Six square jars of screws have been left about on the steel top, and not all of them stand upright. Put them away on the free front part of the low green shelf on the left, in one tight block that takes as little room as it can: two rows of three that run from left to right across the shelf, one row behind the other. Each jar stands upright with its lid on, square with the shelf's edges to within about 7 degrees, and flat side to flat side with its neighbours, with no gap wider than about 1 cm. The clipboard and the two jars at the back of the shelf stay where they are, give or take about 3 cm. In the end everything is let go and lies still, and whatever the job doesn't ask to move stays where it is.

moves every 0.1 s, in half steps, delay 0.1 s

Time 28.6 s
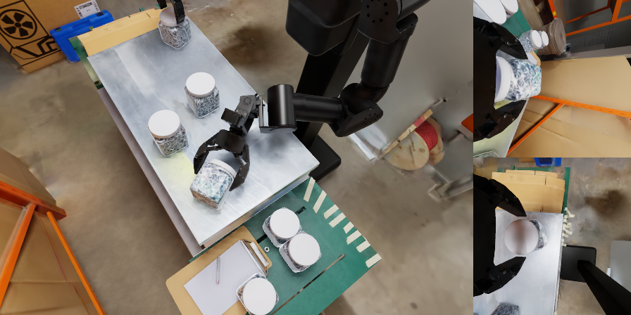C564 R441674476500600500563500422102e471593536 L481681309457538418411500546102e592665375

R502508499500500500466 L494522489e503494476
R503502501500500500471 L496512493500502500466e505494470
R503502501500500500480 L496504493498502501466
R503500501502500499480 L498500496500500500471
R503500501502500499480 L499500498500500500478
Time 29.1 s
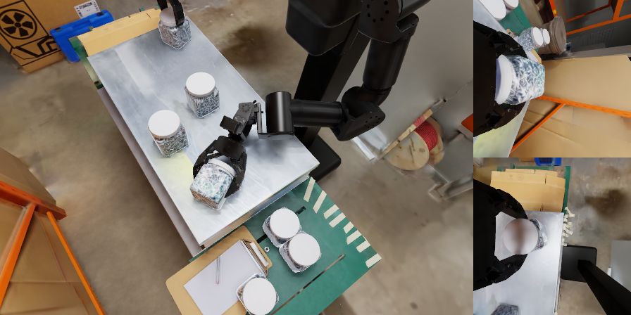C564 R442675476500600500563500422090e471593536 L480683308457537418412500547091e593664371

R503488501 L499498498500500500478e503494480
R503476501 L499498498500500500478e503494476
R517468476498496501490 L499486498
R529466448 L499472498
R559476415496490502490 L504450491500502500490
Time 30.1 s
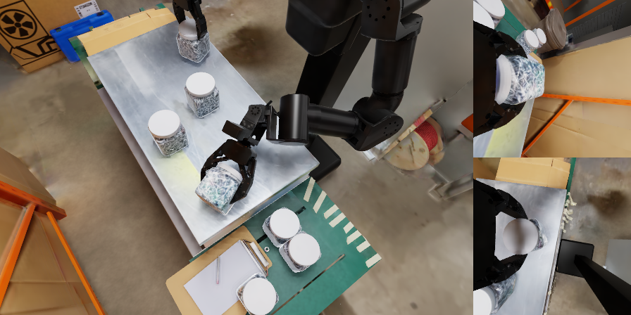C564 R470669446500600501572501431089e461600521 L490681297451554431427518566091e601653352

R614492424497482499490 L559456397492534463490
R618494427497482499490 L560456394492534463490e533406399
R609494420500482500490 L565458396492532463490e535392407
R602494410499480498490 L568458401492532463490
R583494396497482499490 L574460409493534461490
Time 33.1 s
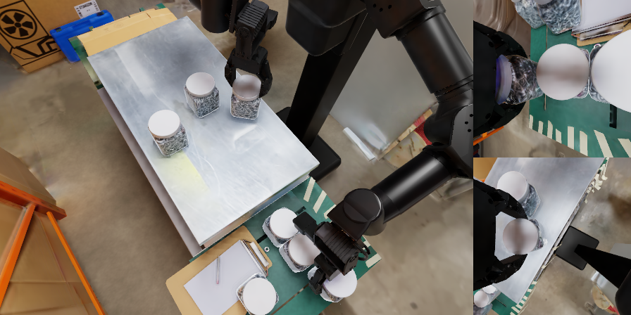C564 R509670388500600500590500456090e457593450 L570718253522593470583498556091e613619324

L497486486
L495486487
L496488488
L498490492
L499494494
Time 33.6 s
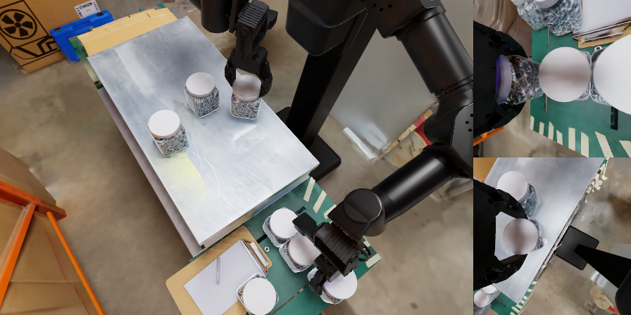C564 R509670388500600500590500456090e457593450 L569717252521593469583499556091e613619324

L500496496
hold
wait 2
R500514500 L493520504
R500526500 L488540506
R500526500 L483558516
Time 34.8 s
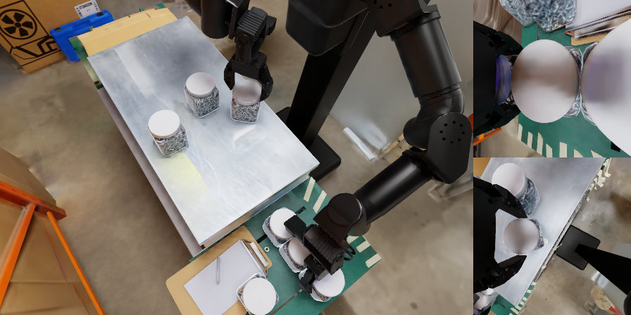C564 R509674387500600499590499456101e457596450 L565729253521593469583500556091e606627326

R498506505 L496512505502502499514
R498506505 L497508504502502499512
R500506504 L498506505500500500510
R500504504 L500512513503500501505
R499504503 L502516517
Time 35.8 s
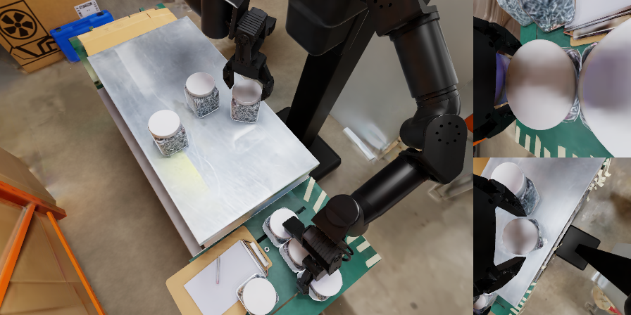C564 R509674387500600499590499456102e457596450 L564730253521593469583501556102e605628326

hold
hold
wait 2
R500480500 L496484502
R500462500 L496466505
R475452522 L496448502
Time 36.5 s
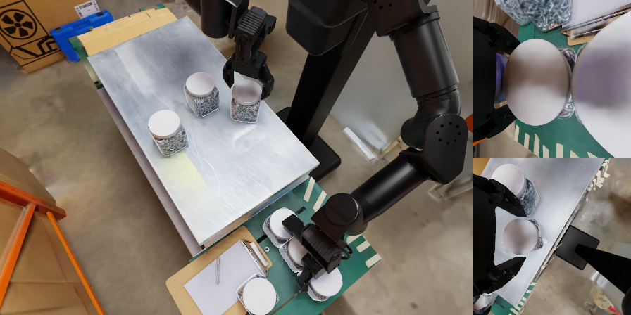C564 R509671388501600500590499456102e456595454 L564728255521593470583500556102e607627326

R453454547 L498440501
R427464572 L497432504
R417474587 L497426506
R411482594 L471416526500504500500
R413484593 L445410547502508499500
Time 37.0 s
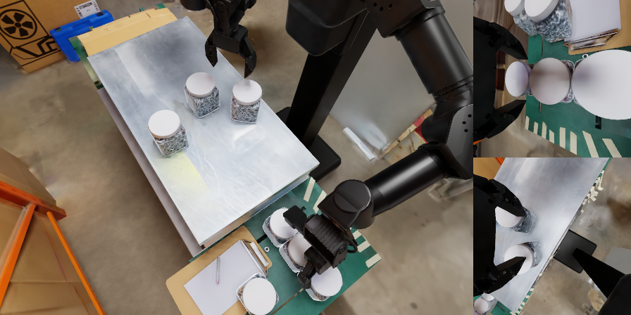C564 R489663408500600500590499456102e451589476 L560709260521593470584499555102e612619324

R413486593 L419420565505516502500
R413488593 L406428570506518503500
R413488593 L400438573507520505500
R413488593 L393444576508522507500
R411488592 L395448580509522504500
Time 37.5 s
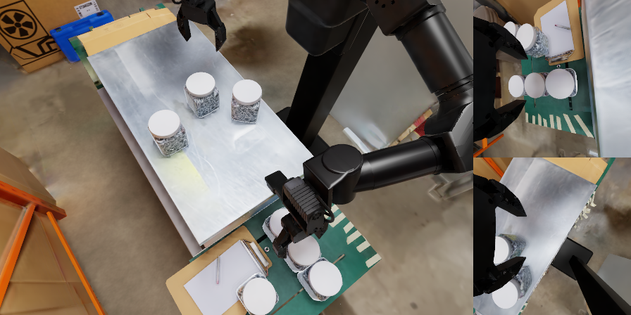C564 R470661430500600500590500457102e452588500 L540696278516595474591496542102e609618322

R411490592 L392450582509522504500
R410490590 L390452583508522507500
R411488589 L389454581508522507500
R425490573 L390454583509522504500
R439492559 L388454584510522506500
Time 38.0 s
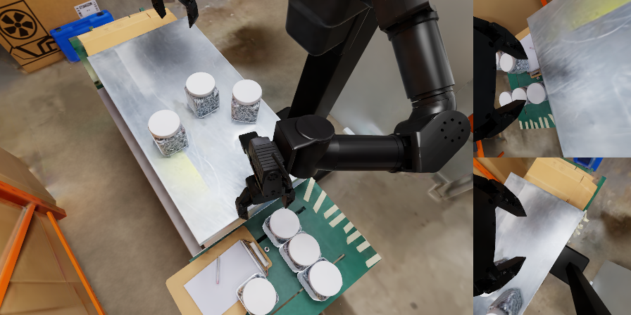C564 R448659453500600500590500457102e457587516 L515685300511598481597494524102e594623322

R458494540 L390454583510522506500
R470494529 L391456584509522504500e409478494
R482496518 L390454583507522505500
R481492515 L391450577507522505500
R485486506 L393452581509520504500
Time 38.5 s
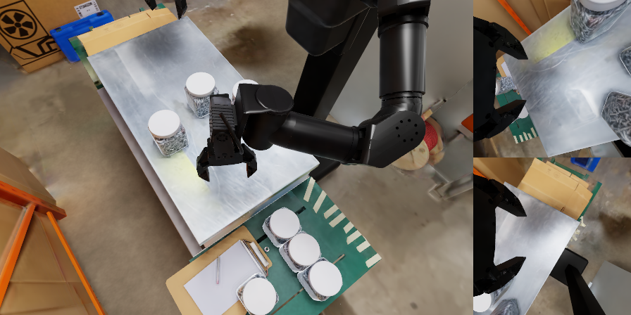C564 R441659461501600500589499455102e459583519 L487676324505599490600496503102e570622324

R495490498 L392454582507520505500
R501496497 L392454583507522505500
R503498496 L393458585508522503500e400456532
R503498496 L393458585508518503500e399448540
L393454581505516504500
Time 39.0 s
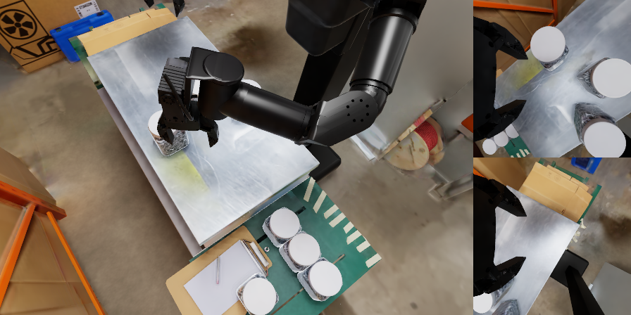C564 R440658461500600500590500456102e459580520 L464668344502600498599498487102e549615331

L405462572503514505500
L419472565504510503500
Re502484499 L450492542e452460534
Re502482499 L470506525e474464516
R497498499 L489512497
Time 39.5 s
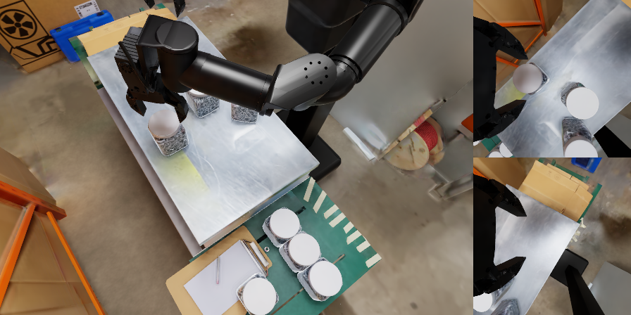C564 R441658461500600500590499456102e460579519 L448665358500600501598500480102e533608341

R498500501 L495512496
R500502500 L498508496
L501504497e501488497
Le500488496
L500494491
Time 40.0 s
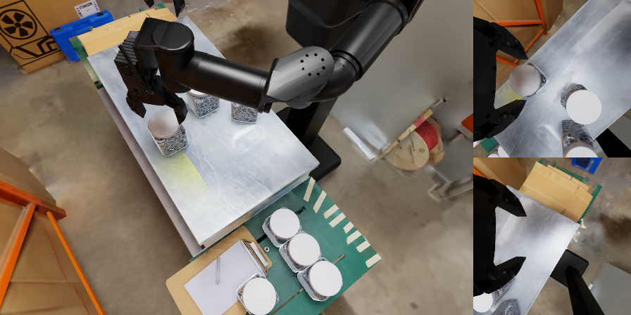C564 R440658461500600500590500456102e460578519 L448667358500600501598500480102e532606341

L497494495
L497496495
L498496496
hold
hold
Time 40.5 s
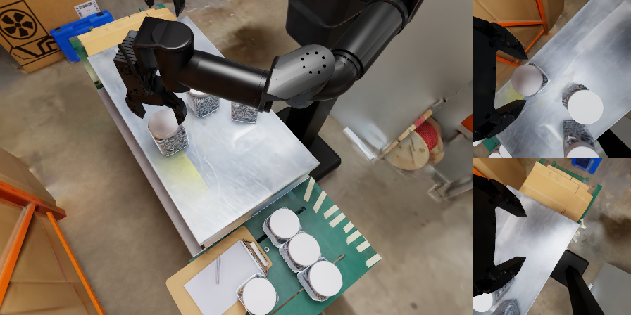C564 R441658461500600500590500456102e460578519 L447667357500600500598500480102e532605341

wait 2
L503514501
L504526503
L505534502
L504532500e501496497
L504526498e501488497
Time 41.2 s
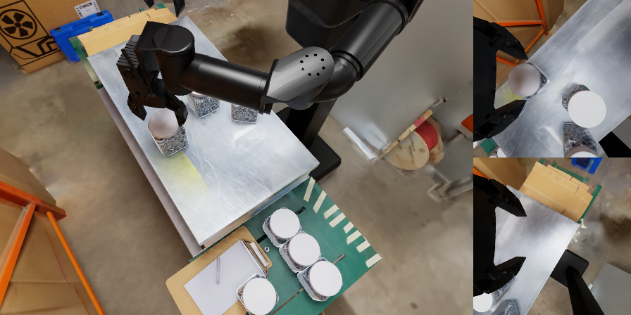C564 R441658461500600500590499456102e460578519 L448672359500600502598501480102e532606341

L503516492
L499508494498498501466
L501508497500498500466
L501506497499500498471
L502500499500500500479
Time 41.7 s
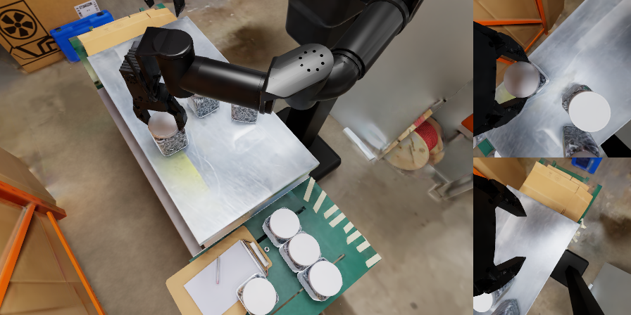C564 R441658461500600500590499456102e460578519 L448673358500600500598500480090e532604340

L502498499500500500479e500480496
L502498499500500500479e498478496
L501486497
L501474497
L527466486500492500490
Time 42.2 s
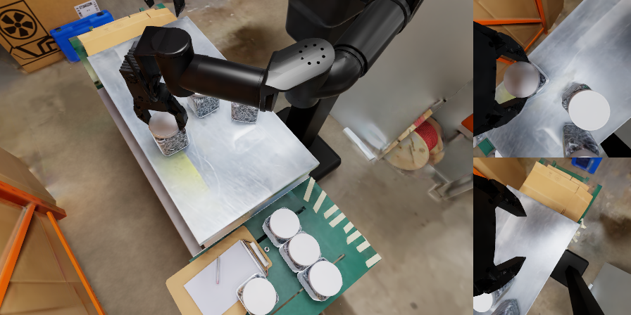C564 R441658461500600500590499456102e460578519 L449673358501600501598499480090e535602337

L547460473499484503490
L581466453499472503490
L601472443500462504490e600480423
L610480431499458503490e609480427
L609482423496458502490
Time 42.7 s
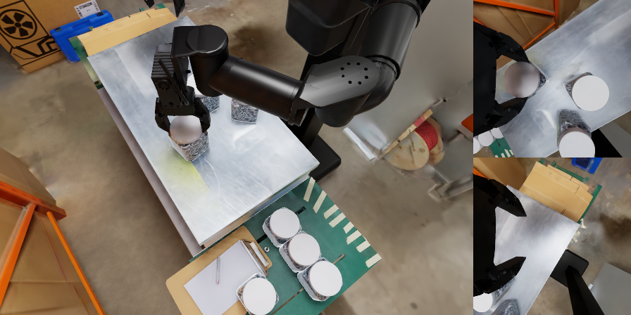C564 R441658461500600500590499456102e460578519 L474669346502600501599498511090e554600324

L602484415497456504490
L598486410497454504490
L593488406499454503490
L591488407500456504490
L597488409498454505490
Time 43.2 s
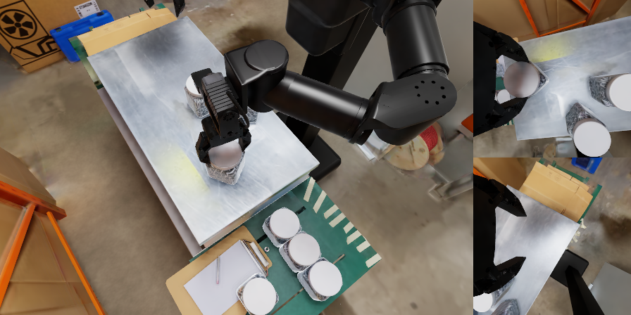C564 R441658461500600500590499456102e460578519 L497668326502600501589498545090e578598316

L602490415497452504490
L610490431498454501490
L616490441499454503490
L622490457499454503490
L625490464496454502490
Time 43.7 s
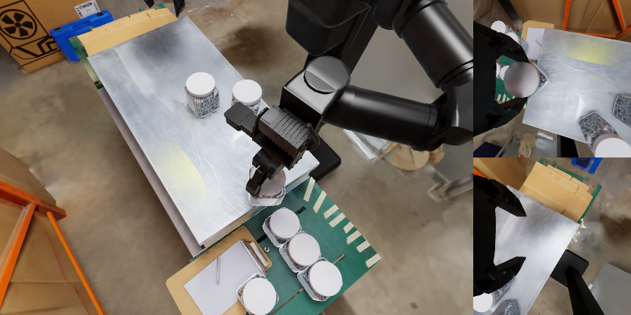C564 R441658461500600500590499456102e460578519 L530668310501600501560498580090e606595318

L628496478498456501490
L631500483498454501490
L625520484496458502490
L617538482496464502490
L579576483496470500490
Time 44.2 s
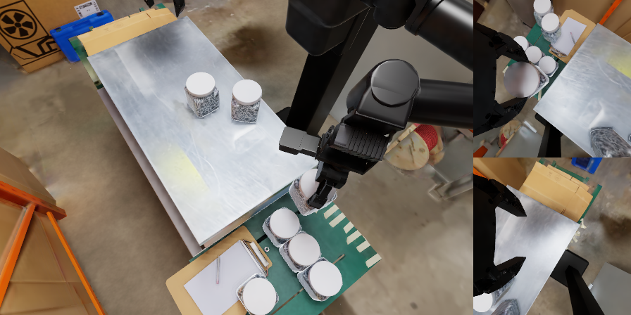C564 R441658461500600500590499456102e460578519 L558673308500600501531499595090e625592324

L544606488497476499490
L507598492498488501490
L493584495
L485558497
L487542500
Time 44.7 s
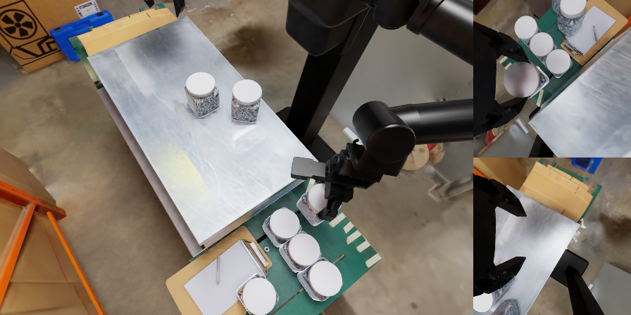C564 R441658461500600500590499456102e460578519 L562698307500600500520500598090e627594325

L491528500
L491520496
L494508497
L495500498
L495496496
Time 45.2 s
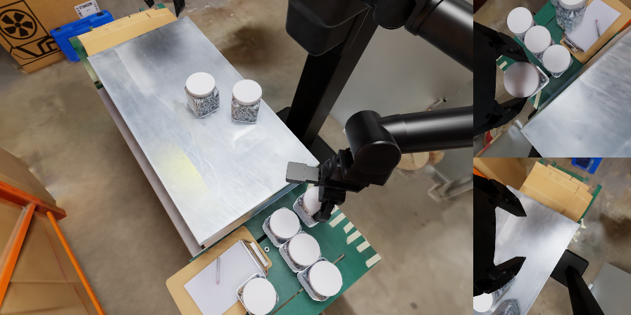C564 R441658461500600500590499456102e460578519 L562701307501600500520499598090e625595324

L495496496
L495496496
L495496496
L495496496
L495498496
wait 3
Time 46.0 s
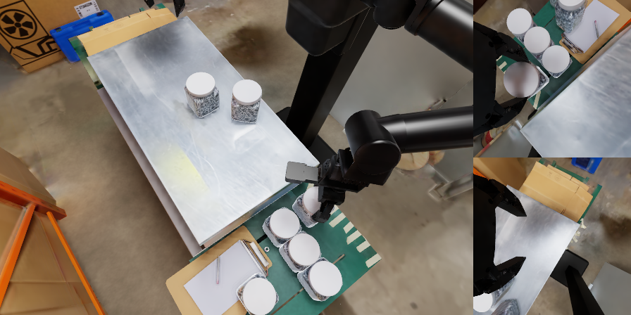C564 R441658461500600500590499456102e460578519 L561701307500600500520500598090e624595323

hold
L496520500
L489540501
L490552507
L492556511
L495546507
L497534506
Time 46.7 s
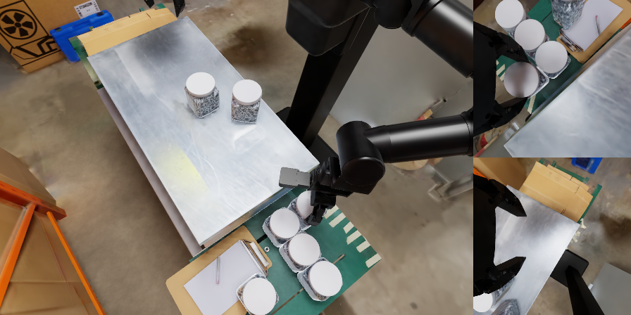C564 R441658461500600500590499456102e460578519 L557712307500600499520501598090e619598321

L499524507
L498518505
L500512504502498499514
L502508504502498499514
L504504503502500499512
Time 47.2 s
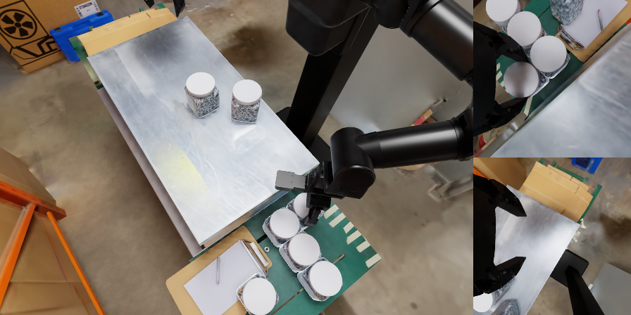C564 R441658461500600500590499456102e460578519 L556715307500600499519501598096e616599320

L507506505502500499506
L508506507
L508506507
L508504507
L506504503
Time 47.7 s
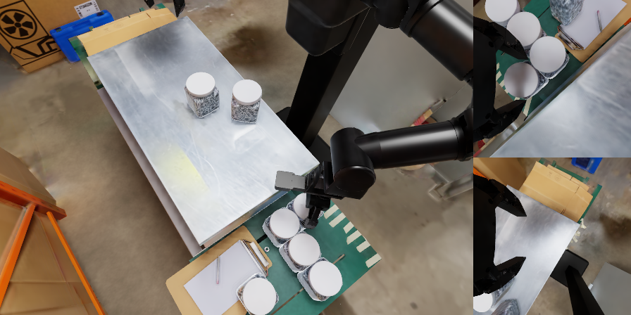C564 R441658461500600500590499456102e460578519 L556715307499600500519500598102e616599320

L504502503
hold
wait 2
L501484502
L501468502
L494434497499502503500
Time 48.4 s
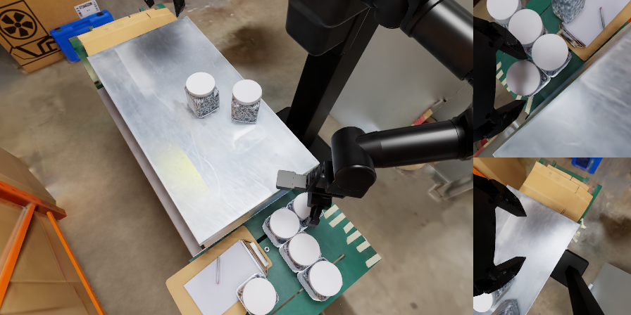C564 R441658461500600500590499456102e460578519 L558711308501600501519499598102e620597321

L492410493500504504500
L488384490500510509500
L490370489501516511500
L486364494502520512500
L484366499503522514500
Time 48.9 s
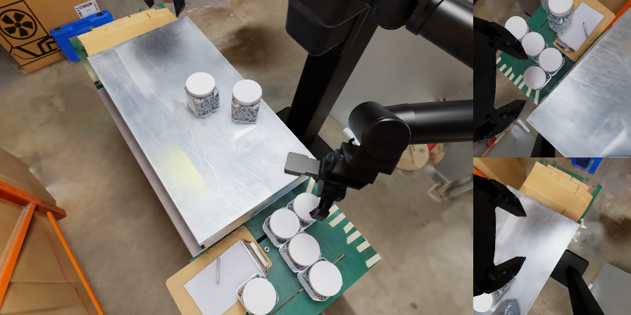C564 R441658461500600500590499456102e460578519 L557685308497600505530496595102e627593325

L461380520506522515500
L441396538505522513500
L413428557503526514500
L398454569503526514500
L394476583506526512500
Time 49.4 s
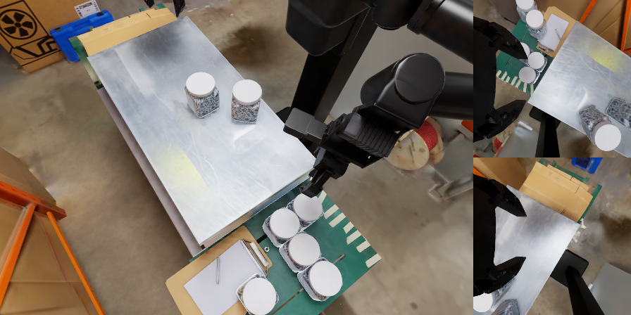C564 R441658461500600500590499456102e460578519 L540664322487598514551494586102e624591324

L392486583505526513500
L404492593505526513500
L412492600506526512500
L426490609506526512500e423526477
L437492617506526512500e423536482
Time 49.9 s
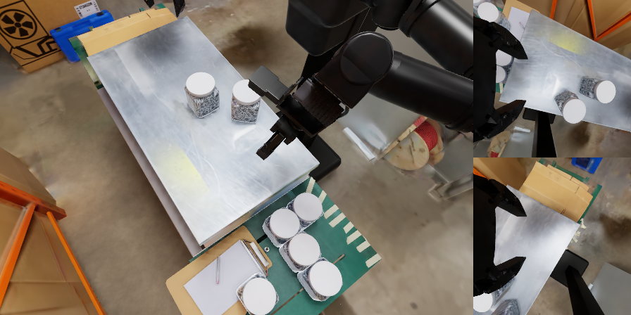C564 R441658461500600500590499456102e460578519 L518661347480595522569498573102e605594317

L456500631510528511500
L466498633509526509500
L469494631506522511500
L472494632505520509500
L476498614505516506500
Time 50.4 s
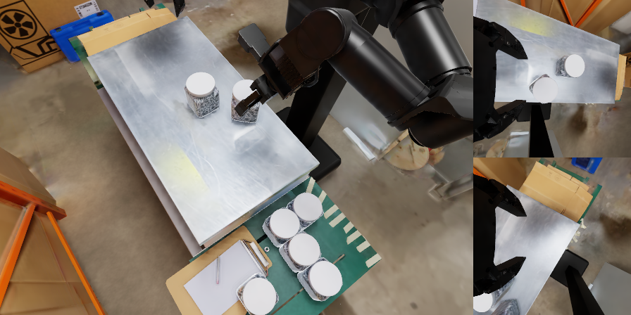C564 R441658461500600500590499456102e460578519 L511661375478593531580499560102e588601315

L478502595505512506500e414520513
L488514558504506503500e454502506
L492522527
L495520507
L497518504
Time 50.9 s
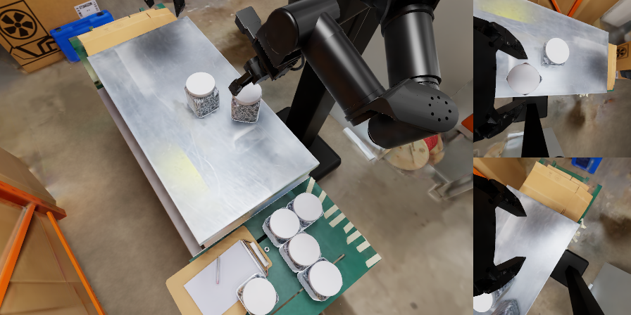C564 R441658461500600500590499456102e460578519 L508665389478591534583500556102e575605317

L499510503e506482495
L501504502e504478495
L496498493
L495498496
L496498497
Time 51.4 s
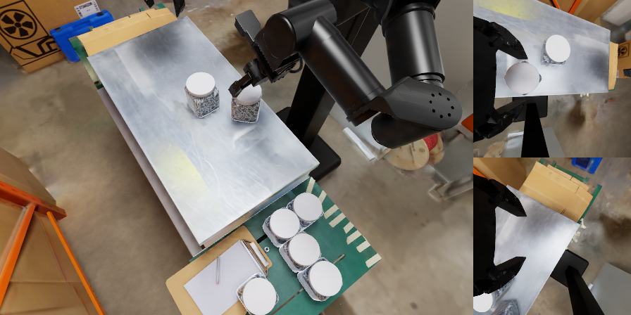C564 R441658461500600500590499456102e460578519 L508666389478591534583499556102e575603316

L496498497
hold
hold
hold
L498512501
L497526499498498501500
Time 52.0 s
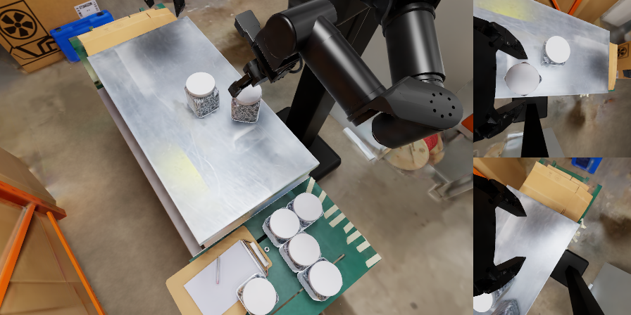C564 R441658461500600500590499456102e460578519 L507667388477591533583501556102e576603316

L504532503
L505530504e508494498
L504524503e509486495
L501516493
L500510496500500500466
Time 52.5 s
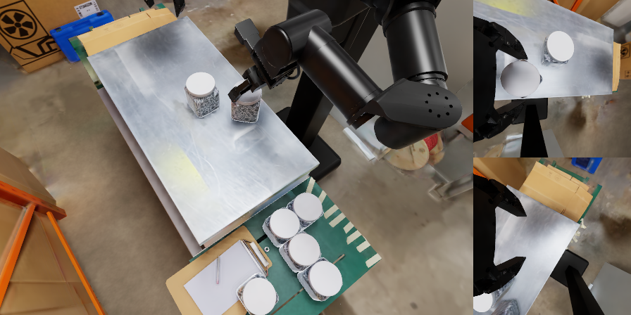C564 R441658461500600500590499456102e460578519 L507673389477591533583500556100e577604316

L502508499502500499466
L503504501502500499471
L502504499500500500480
L502502499500500500480e499484498
L502502499499500498480e496480497
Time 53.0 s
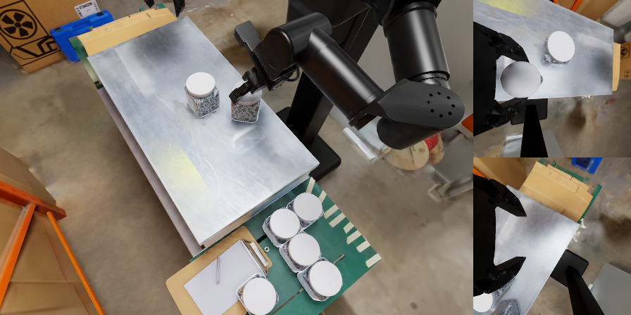C564 R441658461500600500590499456102e460578519 L507673389477591534583500556089e578602316

L502488499
L502476499
L516468474501496502490
L520462447501494506490
L541470406498484505490
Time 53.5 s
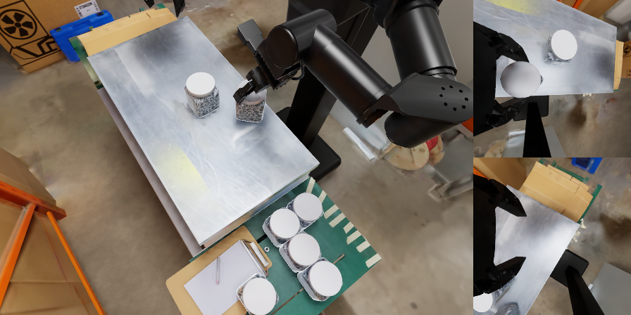C564 R441658461500600500590499456102e460578519 L514670382478592533581498558089e591598317

L555478390498478505490
L564486381500474504490
L566490380499472503490
L569492382499470503490
L570494384501472502490
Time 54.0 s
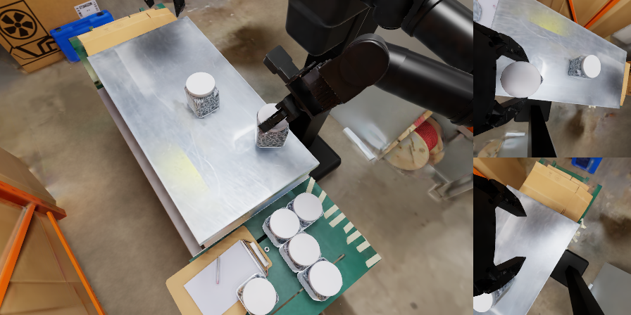C564 R441658461500600500590499456102e460578519 L531667352471592527567500574089e625590325

L571494386501472502490
L573496381501472502490
L571496381501472502490e567458567
L571498381501472502490e548458556
L573498381499472503490
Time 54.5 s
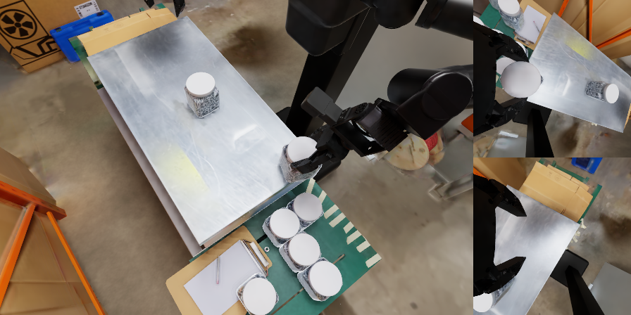C564 R441658461500600500590499456102e460578519 L547667326466592521551499586089e644584339

L574500382499472503490
L572504383499472503490
L568508383499474503490
L567520386499476503490
L566532389500478504490
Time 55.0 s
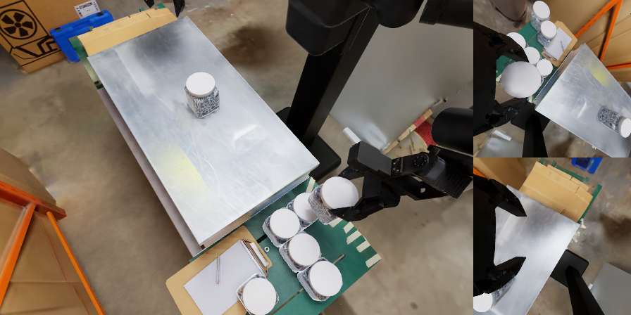C564 R441658461500600500590499456102e460578519 L567671297463592512530500595089e648582344

L545572427502482504490
L526604459499486503490e476516467
L502606495502494504490e472516465
L491594505
L484566504
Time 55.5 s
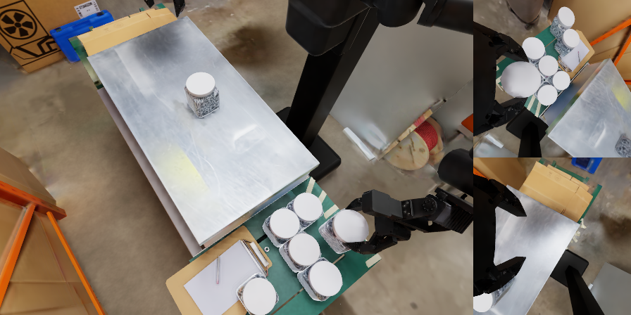C564 R441658461500600500590499456102e460578519 L575696287462592508520499598089e643585338

L477542503
L478522500
L479516499
L483504498
L485494497
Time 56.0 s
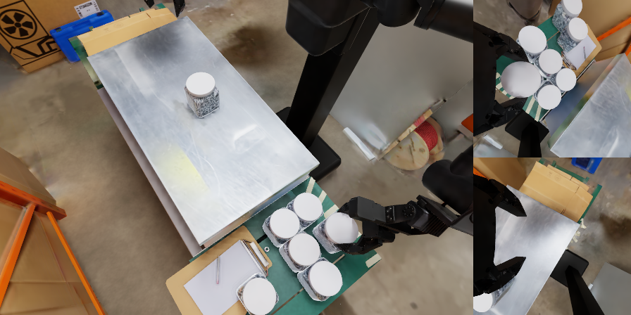C564 R441658461500600500590499456102e460578519 L574702288463592509520499598089e640588335

L487490496
L487490496
L487490496
L487490496
L490492494
L493494495
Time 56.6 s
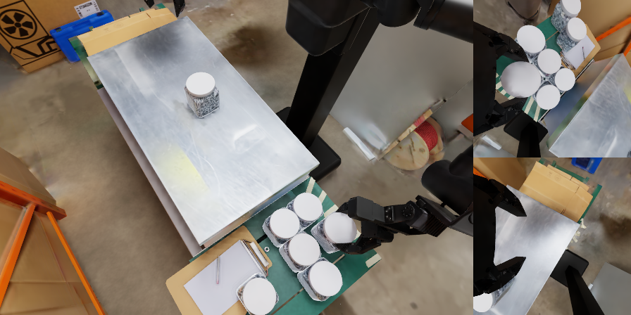C564 R441658461500600500590499456102e460578519 L572702287461592509520500598089e640589334

L496498497
hold
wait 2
L494518501
L490538503
L487552509
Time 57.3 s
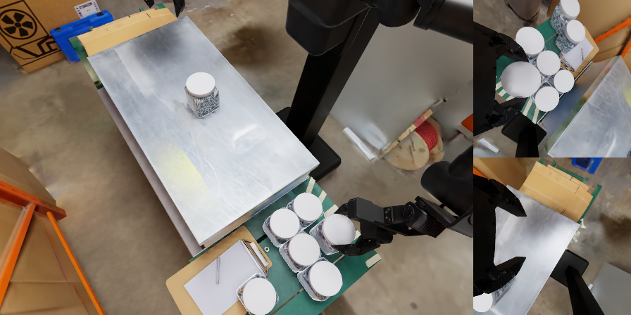C564 R441658461500600500590499456102e460578519 L571704286460591507519501598089e638590333

L486556512
L492546511
L496534509
L497524506
L498520505
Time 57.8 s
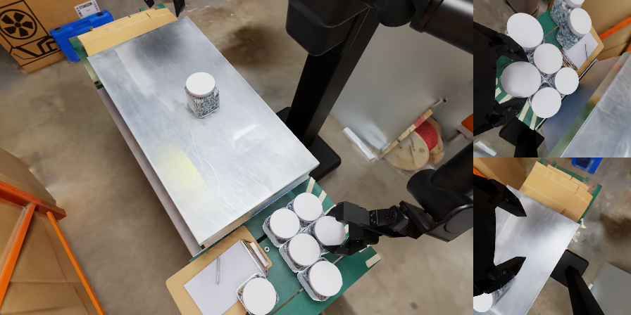C564 R441658461500600500590499456102e460578519 L568714288460591508520500598089e634593329

L498514505502500499515
L500510504502500499515
L500506504500500500512
L510510506501500497506
L512510510
